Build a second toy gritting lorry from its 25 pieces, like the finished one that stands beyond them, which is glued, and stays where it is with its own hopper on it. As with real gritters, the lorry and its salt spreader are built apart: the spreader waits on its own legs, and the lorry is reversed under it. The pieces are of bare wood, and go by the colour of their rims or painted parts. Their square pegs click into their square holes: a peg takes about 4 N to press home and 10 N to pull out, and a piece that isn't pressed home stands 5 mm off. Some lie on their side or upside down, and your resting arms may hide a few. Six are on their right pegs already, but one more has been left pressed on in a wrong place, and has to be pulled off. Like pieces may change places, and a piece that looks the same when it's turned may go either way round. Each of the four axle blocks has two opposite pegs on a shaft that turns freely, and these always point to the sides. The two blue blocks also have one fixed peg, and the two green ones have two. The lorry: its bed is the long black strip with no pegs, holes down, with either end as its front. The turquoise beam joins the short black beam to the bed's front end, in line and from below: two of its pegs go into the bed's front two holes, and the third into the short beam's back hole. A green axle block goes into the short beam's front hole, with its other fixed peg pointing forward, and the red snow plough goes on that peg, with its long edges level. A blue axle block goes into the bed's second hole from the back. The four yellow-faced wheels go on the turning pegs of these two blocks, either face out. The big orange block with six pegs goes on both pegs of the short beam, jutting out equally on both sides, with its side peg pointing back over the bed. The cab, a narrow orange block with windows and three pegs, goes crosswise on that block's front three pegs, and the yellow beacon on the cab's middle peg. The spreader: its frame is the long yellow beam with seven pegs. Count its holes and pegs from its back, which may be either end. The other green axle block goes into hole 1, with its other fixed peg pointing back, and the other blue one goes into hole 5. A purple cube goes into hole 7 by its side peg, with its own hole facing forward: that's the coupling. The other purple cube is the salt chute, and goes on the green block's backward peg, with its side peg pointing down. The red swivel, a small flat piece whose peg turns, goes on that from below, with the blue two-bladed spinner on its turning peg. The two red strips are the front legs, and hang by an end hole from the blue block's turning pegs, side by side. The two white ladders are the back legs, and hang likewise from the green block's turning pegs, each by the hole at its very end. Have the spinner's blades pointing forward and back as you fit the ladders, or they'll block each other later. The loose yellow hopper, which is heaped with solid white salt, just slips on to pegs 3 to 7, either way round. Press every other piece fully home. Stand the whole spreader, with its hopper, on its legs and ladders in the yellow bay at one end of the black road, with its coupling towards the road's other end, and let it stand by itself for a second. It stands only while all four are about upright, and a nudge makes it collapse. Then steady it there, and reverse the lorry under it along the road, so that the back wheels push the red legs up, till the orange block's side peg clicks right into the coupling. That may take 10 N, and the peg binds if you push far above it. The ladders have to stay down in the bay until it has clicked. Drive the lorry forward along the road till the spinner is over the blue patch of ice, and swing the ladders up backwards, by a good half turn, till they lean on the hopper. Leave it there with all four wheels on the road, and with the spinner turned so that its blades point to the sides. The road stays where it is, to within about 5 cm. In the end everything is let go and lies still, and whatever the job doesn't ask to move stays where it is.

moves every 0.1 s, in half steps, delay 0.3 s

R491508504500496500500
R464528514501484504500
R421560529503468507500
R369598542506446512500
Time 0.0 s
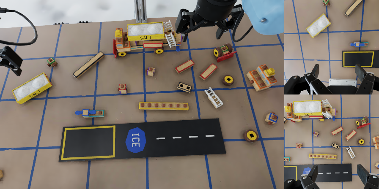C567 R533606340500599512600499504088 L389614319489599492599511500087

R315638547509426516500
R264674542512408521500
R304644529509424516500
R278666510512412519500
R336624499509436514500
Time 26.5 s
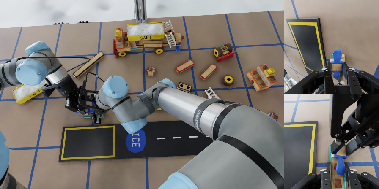C567 R430698314450587498497500600031 L423692315533581452502550587031

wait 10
L500502498
L500500498
L500498498
L500494498
L500488498
L500482498
L500472498
L500466498
L500464498
L500462502
L500462502
L500464502
L500472502
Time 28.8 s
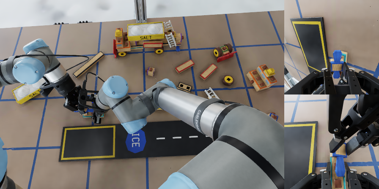C567 R430698314450587498497500600031 L423689315534581452502550586031

L500478502
L500486502
L500490500
L500494500
L500496500
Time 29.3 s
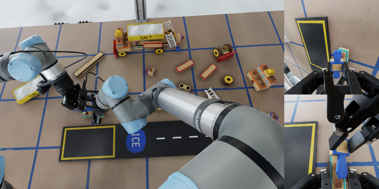C567 R430698314450587498497500600031 L423684315534581452502550586031

hold
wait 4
R501500502500500500517
R501500502500500500517
R503496503500500500517
R508492502500500500517
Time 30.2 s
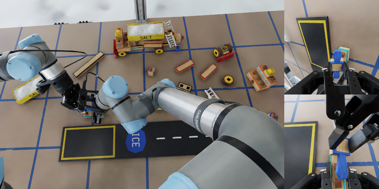C567 R430698314450587498497500600031 L423683315534581452502550586031

R512484501500500500516
R516476500
R520466501
R522462501
R524460502
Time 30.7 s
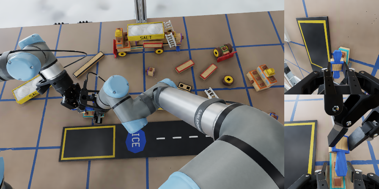C567 R431698314451587498497501600048 L423683315534581452502550586031

R527458500
R527458500
R529458500
R527458500
R526456502
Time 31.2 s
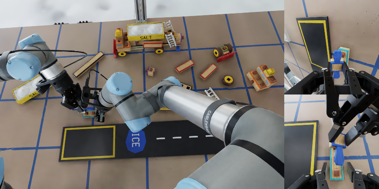C567 R435693314451587498498500600048 L423683315534581452502550586031

R522456501500498502505
R520454501500498502505
R515452499500500502505
R508450500500500502505
R504448499
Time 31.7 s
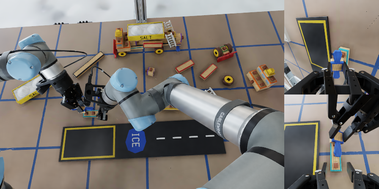C567 R439688314451587498498500600048 L423683315534581452502550586031

R502448500
R500456500
R498456501
R498456501
R498456501
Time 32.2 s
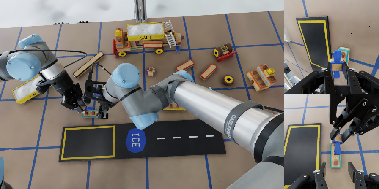C567 R441681314451587498497501600053 L423683315534581452502550586031

R498458501
R496464501
R496470501
R496478501
R496482501
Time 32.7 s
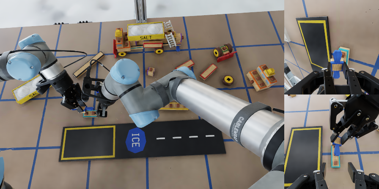C567 R441676314451587498497501600053 L423683315534581452502550586031

R496486501
R496490501
R498490501
R498492500
R498492500
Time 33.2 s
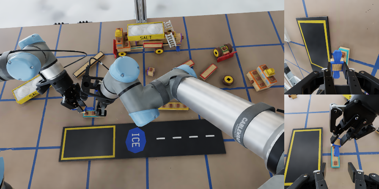C567 R441674314451587498497501600053 L423683315534581452502550586031

R498494500
hold
hold
hold
hold
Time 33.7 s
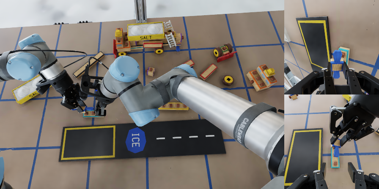C567 R441673315450587498497501600053 L423683315534581452502550586031

hold
R512508509501502496500
R551524536500510484500
R611546571497520467500
R685568606494532447500
R758582628490542428500
R722568605489534440500
R768566601486538429500
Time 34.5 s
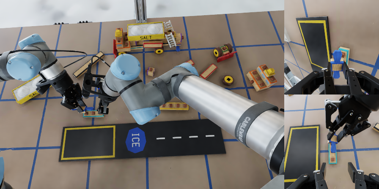C567 R446674318455589500501501600053 L423683315534581452502550586031

R702546569489526448500
R751540568486530437500
R791528563482532428500
R741520548485526441500
R764508539482526434500
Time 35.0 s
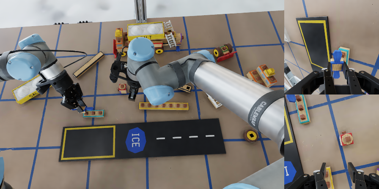C567 R478684333484599501519502598053 L423683315534581452502550586031

R761496528482522436500
R748488519481520440500
R704484513483516451500
R640488506487510466500
R584492501492506480500
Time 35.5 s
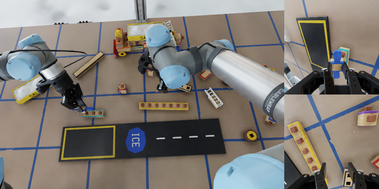C567 R519686342519598492534501594053 L423683315534581452502550586031

R545498500496502489500
R523500499497502495500
R511502498
R506504499
R504504499
